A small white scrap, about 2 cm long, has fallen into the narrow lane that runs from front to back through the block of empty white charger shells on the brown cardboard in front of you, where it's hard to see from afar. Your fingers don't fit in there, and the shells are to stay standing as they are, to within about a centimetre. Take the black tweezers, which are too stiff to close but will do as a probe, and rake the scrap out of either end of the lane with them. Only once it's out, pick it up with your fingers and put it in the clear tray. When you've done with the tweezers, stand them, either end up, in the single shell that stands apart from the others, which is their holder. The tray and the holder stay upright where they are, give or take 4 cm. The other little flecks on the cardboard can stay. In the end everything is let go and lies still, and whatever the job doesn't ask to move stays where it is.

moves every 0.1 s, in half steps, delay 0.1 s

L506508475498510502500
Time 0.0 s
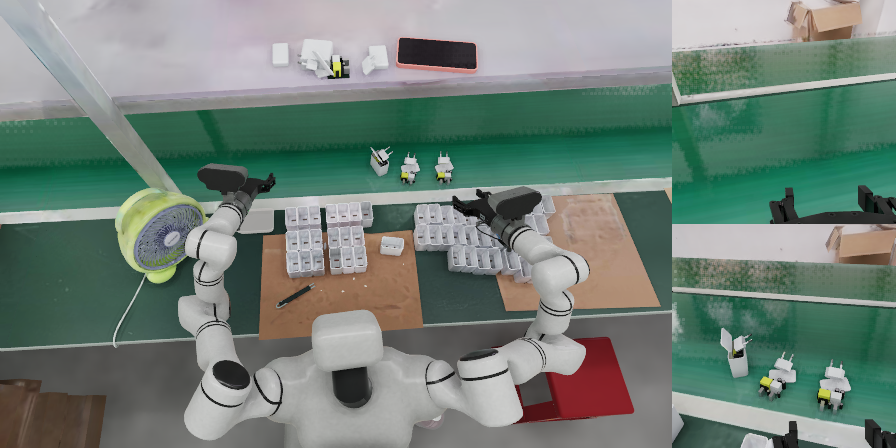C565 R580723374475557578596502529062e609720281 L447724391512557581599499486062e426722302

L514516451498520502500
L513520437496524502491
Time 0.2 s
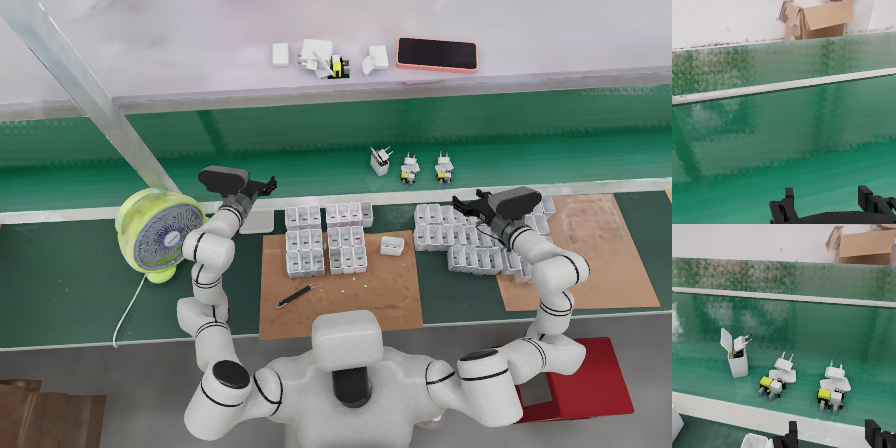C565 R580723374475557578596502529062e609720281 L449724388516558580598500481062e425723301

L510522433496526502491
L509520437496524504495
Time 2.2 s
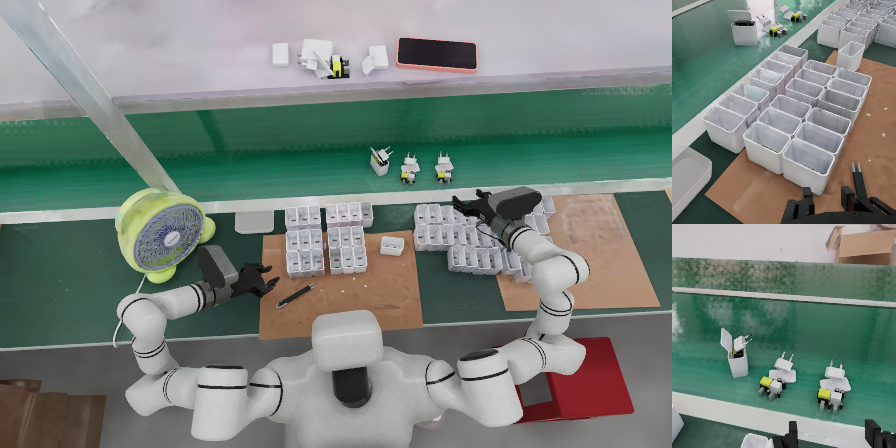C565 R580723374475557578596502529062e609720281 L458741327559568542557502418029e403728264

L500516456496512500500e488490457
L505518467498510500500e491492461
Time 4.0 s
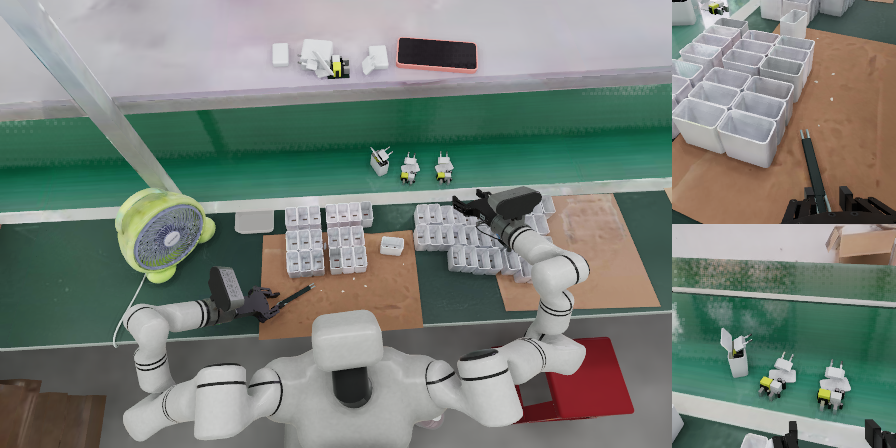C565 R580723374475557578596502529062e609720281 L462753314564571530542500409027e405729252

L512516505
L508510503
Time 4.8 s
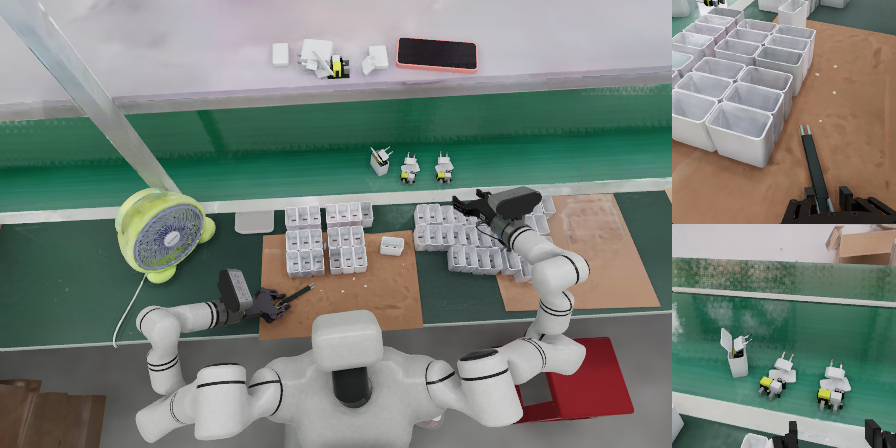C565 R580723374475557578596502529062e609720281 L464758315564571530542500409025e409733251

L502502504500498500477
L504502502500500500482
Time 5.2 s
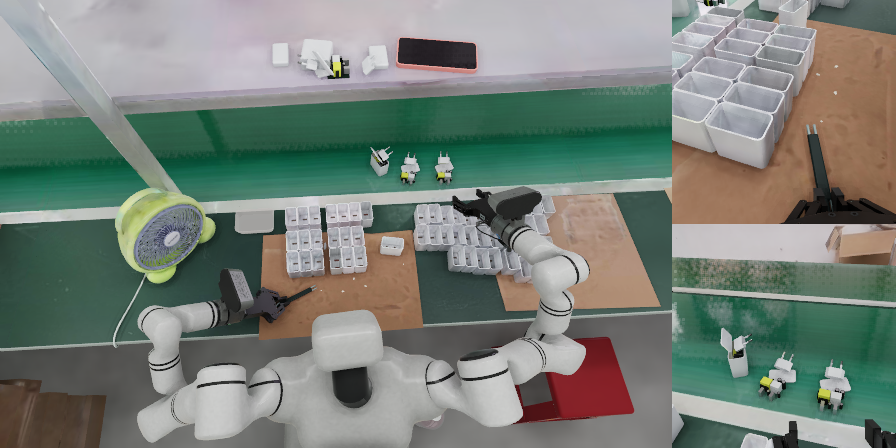C565 R580723374475557578596502529062e609720281 L465759315564570530542500409011e410733251

L498500500500500500490
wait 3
L500468500496494502490
L500436500492488505490
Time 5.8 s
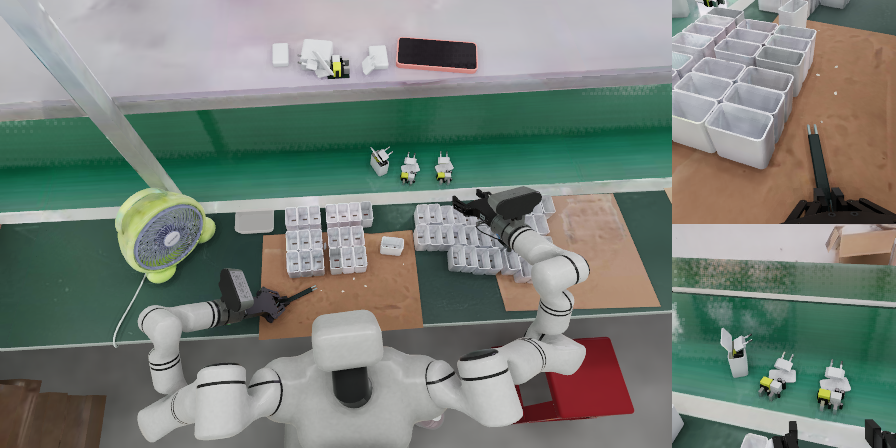C565 R580723374475557578596502529062e609720281 L464756315563571530546497411011e407731253

L504414506491484511490
L503408508485478515490
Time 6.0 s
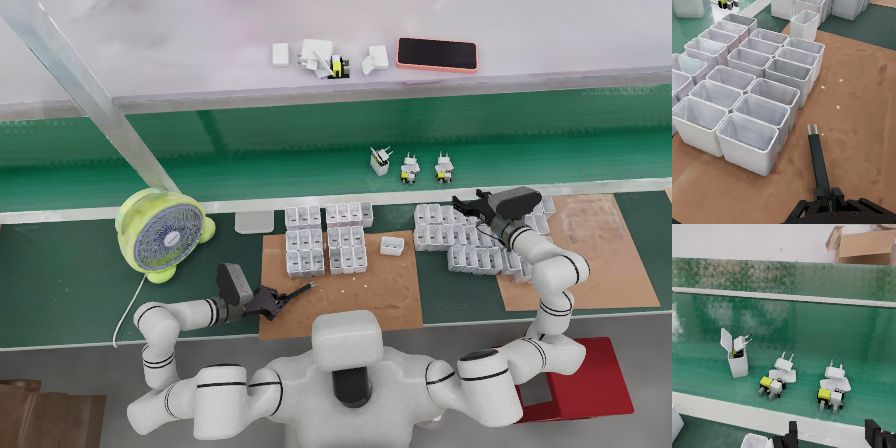C565 R580723374475557578596502529062e609720281 L465748315560574531553492415011e401725261

L507422513486480519490
L508438519488478521490
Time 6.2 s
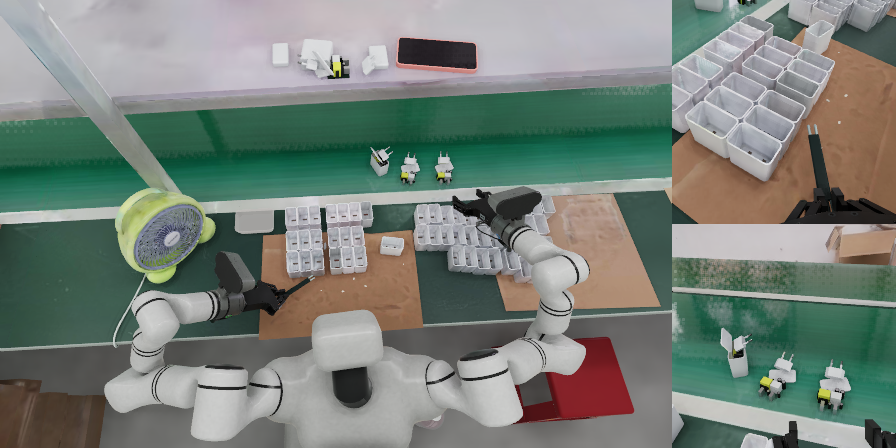C565 R580723374475557578596502529062e609720281 L466739316554579529560487421011e394713272

L514452523490476519490
L516460527489476517490
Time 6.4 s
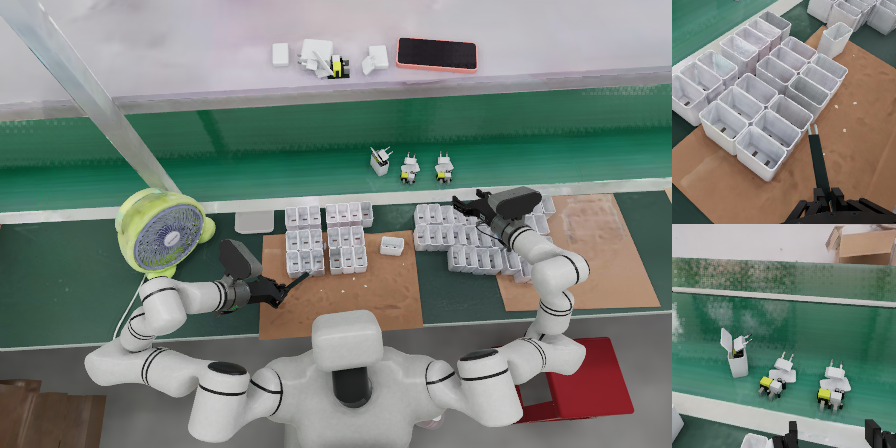C565 R580723374475557578596502529062e609720281 L467736318548583528567486427011e392703280

L521468530487478515490
L527472536485476513490
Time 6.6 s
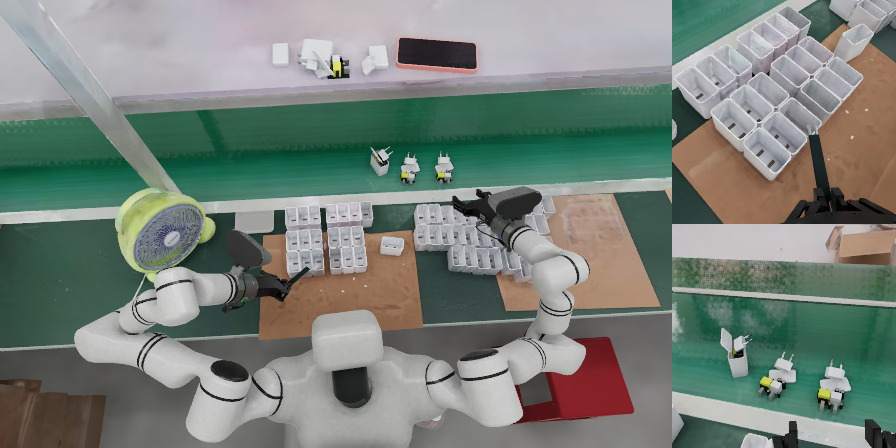C565 R580723374475557578596502529062e609720281 L468733320540587527575486435011e393691289

L531478540485474513490
L536480541485474513490
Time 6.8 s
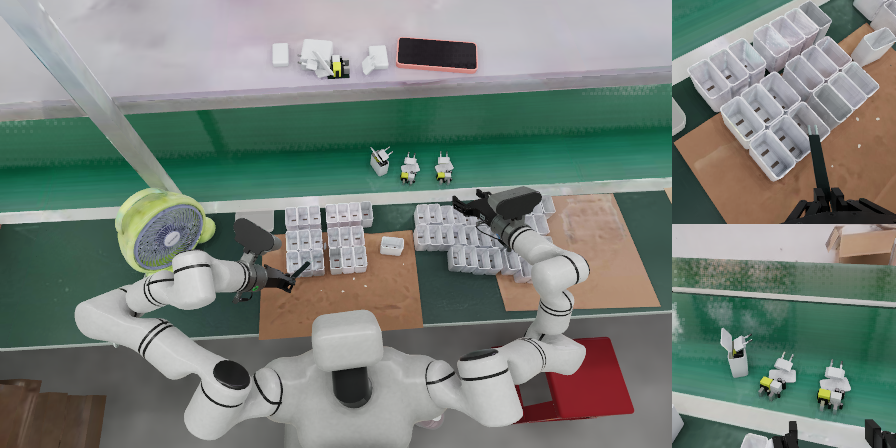C565 R580723374475557578596502529062e609720281 L470732323533591524582485445011e398681297

L538484541483476511490
L541488539483476509490
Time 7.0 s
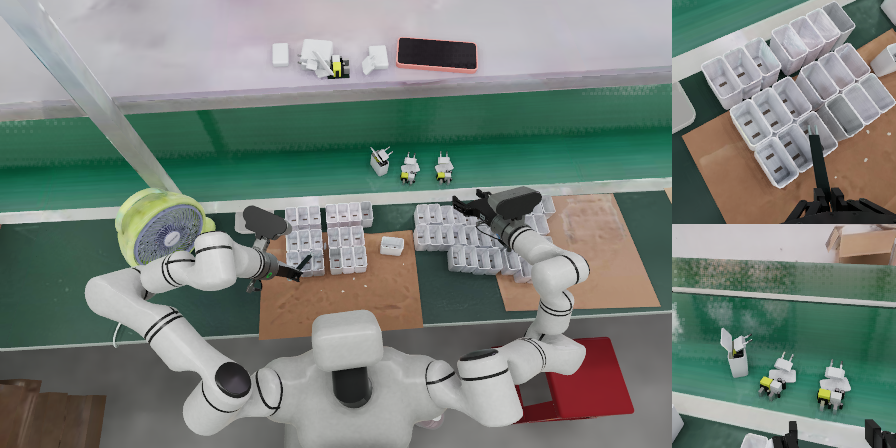C565 R580723374475557578596502529062e609720281 L473730327526594521588486455011e405675304

L543492537481474512490
L543494537481474512490
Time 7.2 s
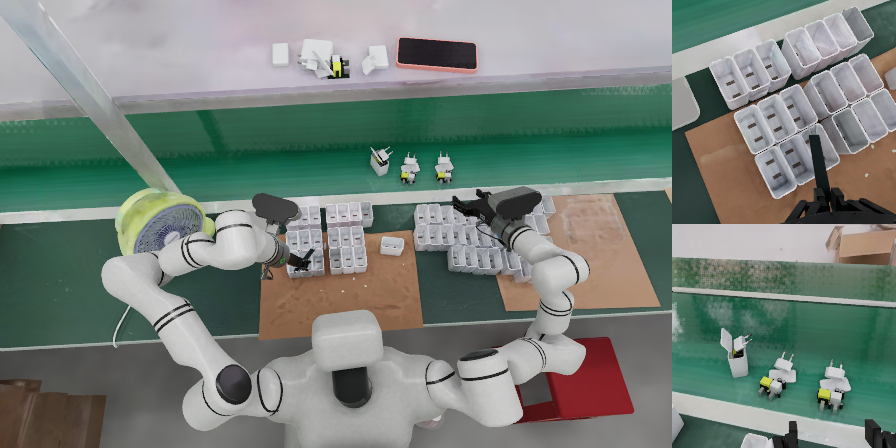C565 R580723374475557578596502529062e609720281 L476730331519597517593487465011e413671310

L543492537481474510490
L541492533481474510490
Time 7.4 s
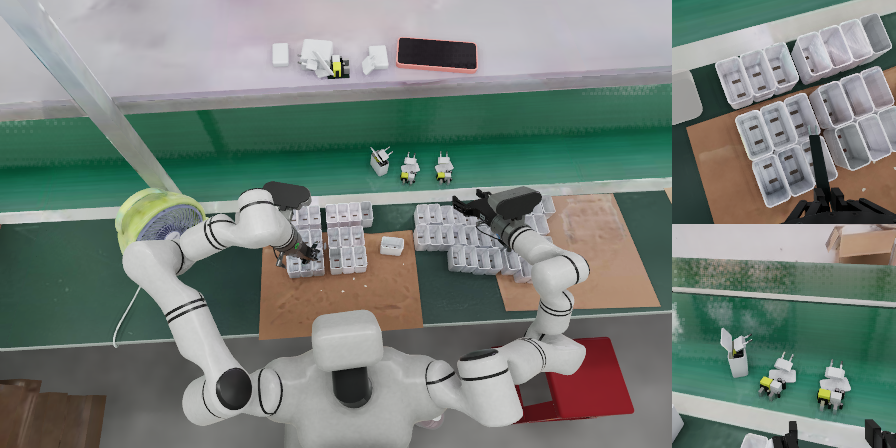C565 R580723374475557578596502529062e609720281 L480729335514598512596489476011e422668314

L528494518488484505490
L525496514488488505490
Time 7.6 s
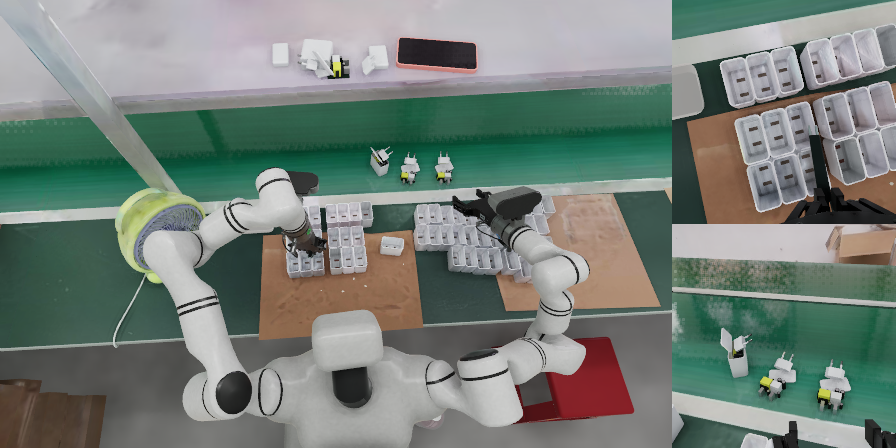C565 R580723374475557578596502529062e609720281 L483729339510599507598491485011e430667317

L522496518487484507490
L526494518489484507490e558474503
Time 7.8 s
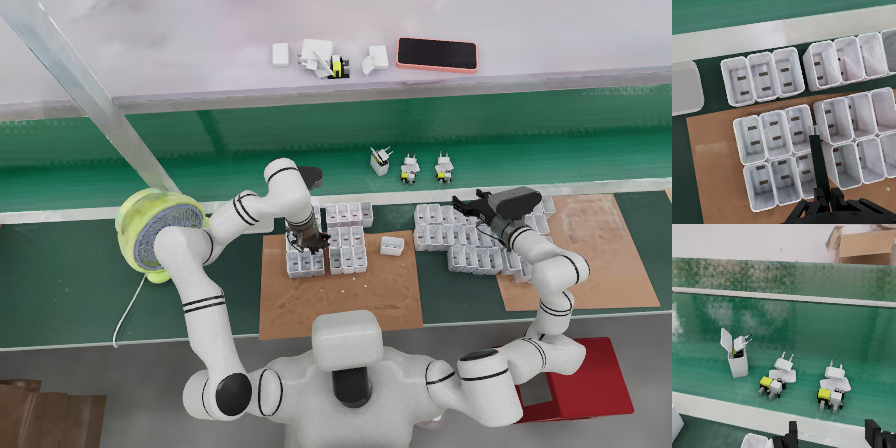C565 R580723374475557578596502529062e609720281 L485728341507600502599493492011e437665318

L519496510492490505490e542476499
L519492510494492502490
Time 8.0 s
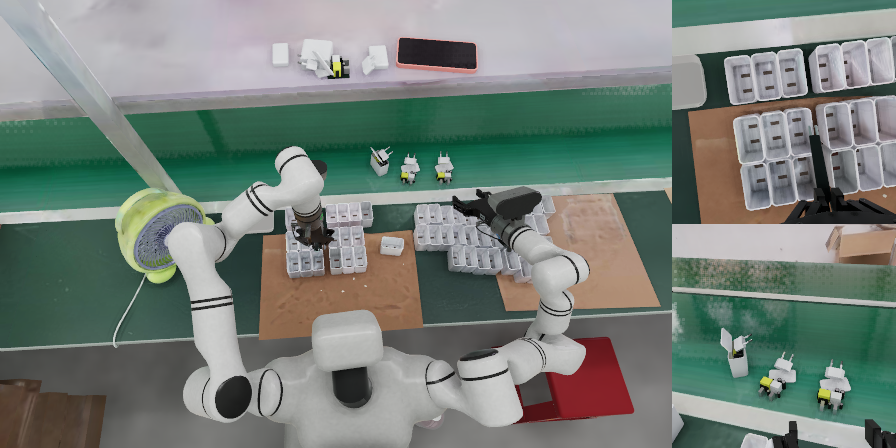C565 R580723374475557578596502529062e609720281 L487728342504600499600496497011e442663318

L515494511494492502490
L513496509494492502490
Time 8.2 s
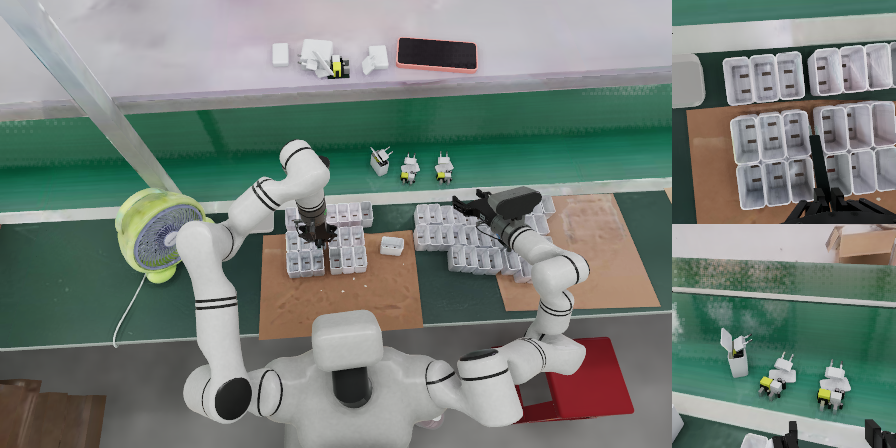C565 R580723374475557578596502529062e609720281 L488727343504600497600496499011e444662318

L513496507494492502490
L513496507494492502490
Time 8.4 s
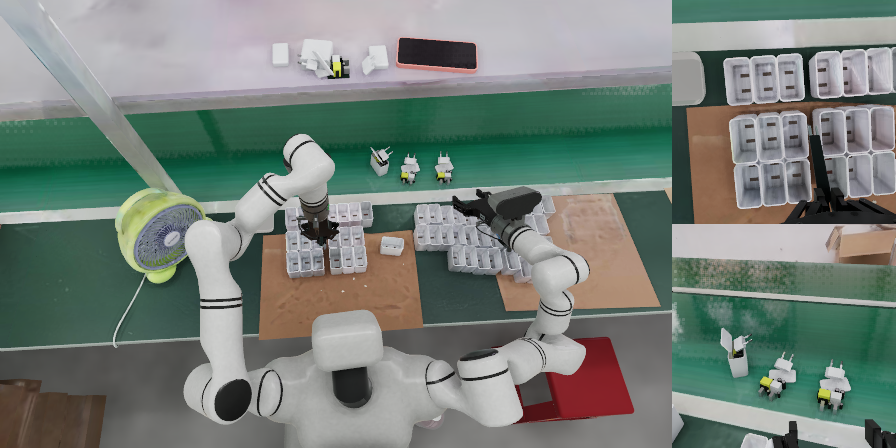C565 R580723374475557578596502529062e609720281 L489727344503600495600497502011e448661318

L513496507494494502490
L508498503
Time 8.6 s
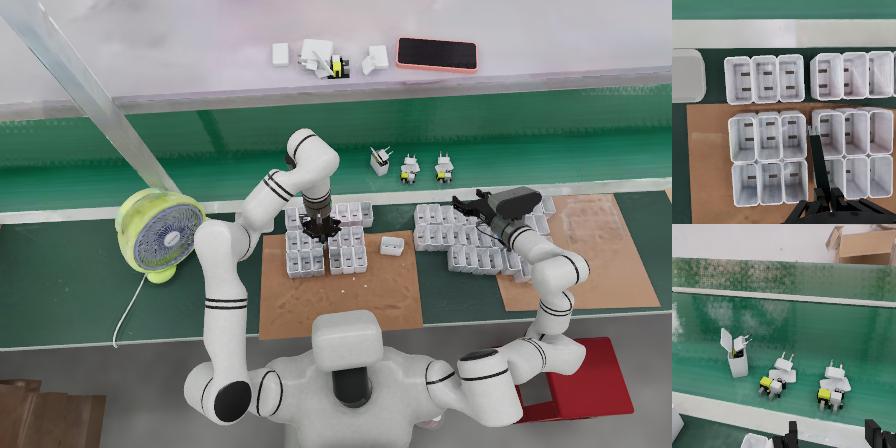C565 R580723374475557578596502529062e609720281 L490726346502600493600499506011e453661318

L504500500
hold
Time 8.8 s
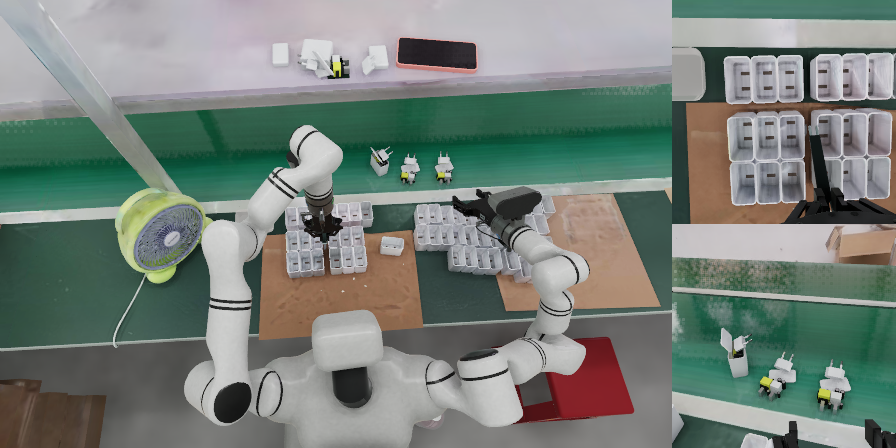C565 R580723374475557578596502529062e609720281 L490726346502600492600499506011e454661317

hold
L500512502
L500524504498500502490
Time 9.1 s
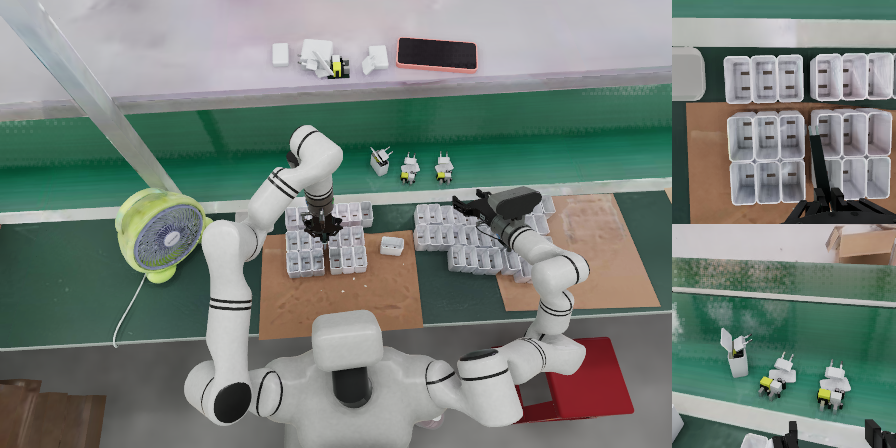C565 R580723374475557578596502529062e609720281 L490727346502600492600499506011e454661318

L500540506496498502490
L502548504494500500490
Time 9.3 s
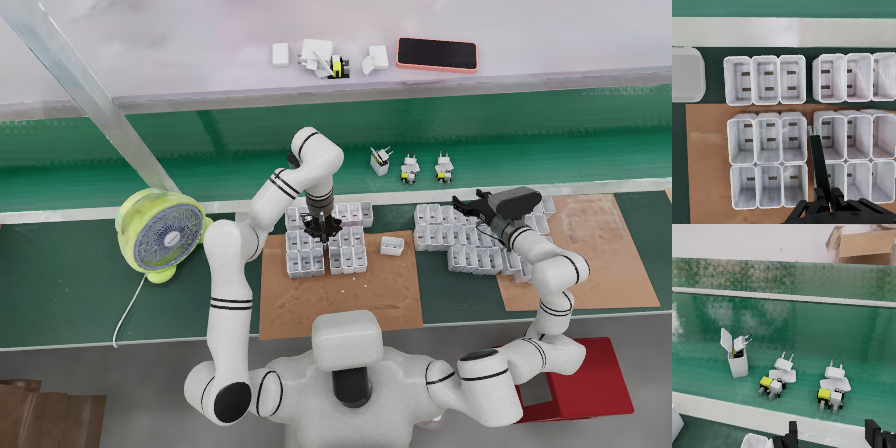C565 R580723374475557578596502529062e609720281 L490729346501600491600500506011e455662318

L500552502
L502554502496500500490
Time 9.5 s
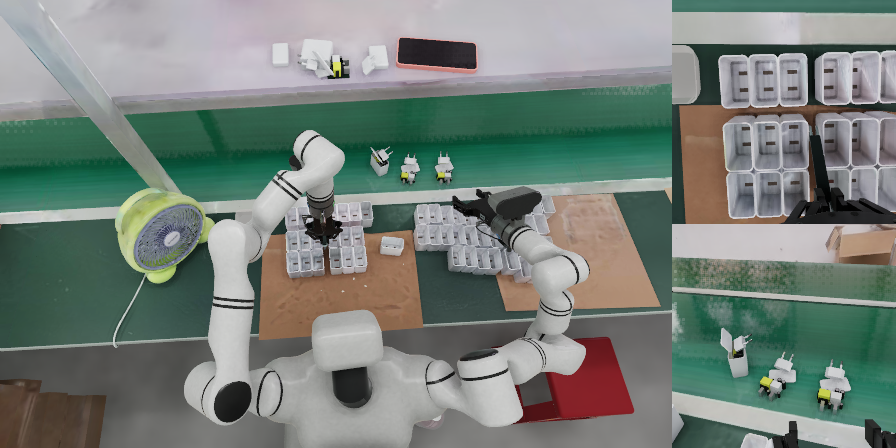C565 R580723374475557578596502529062e609720281 L490736347501599489600500506011e455666319

L502544500496500500490
L502532500
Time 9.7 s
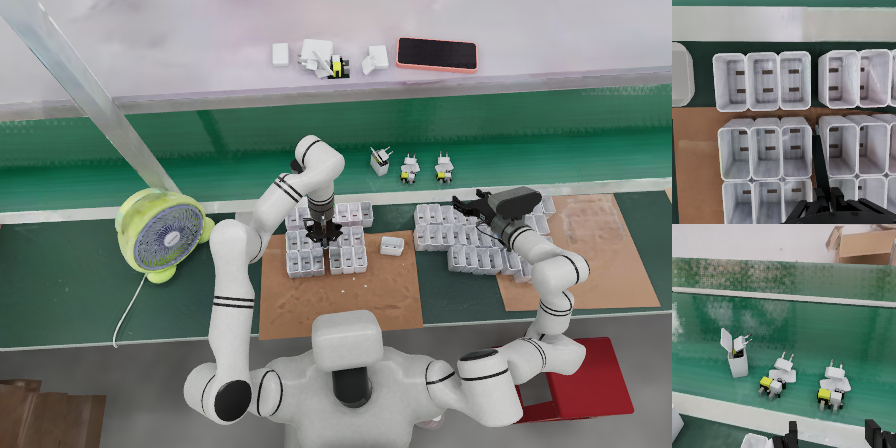C565 R580723374475557578596502529062e609720281 L490740347500599488600500506011e455668320

L503516484
L503508464
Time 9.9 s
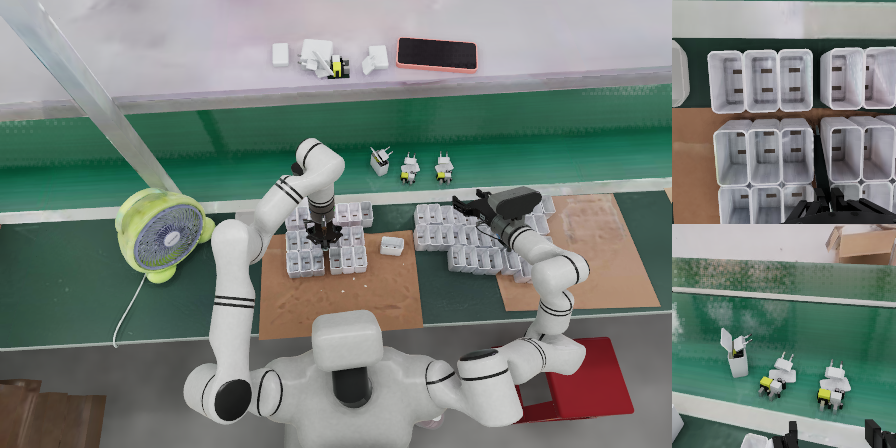C565 R580723374475557578596502529062e609720281 L490742346500599488600501507011e453670320

L504502455
L503502458
